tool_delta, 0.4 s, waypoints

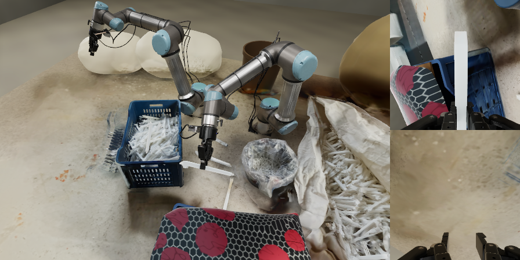R -707 674 1371, -47 87 -15, 47 10 -87, 42. L 37 749 500, -14 60 -79, 39 77 51, 16. Camera 1066, 0 72 69, 100 0 0

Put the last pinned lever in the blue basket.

R500500500500500500499 L673511428468522544485
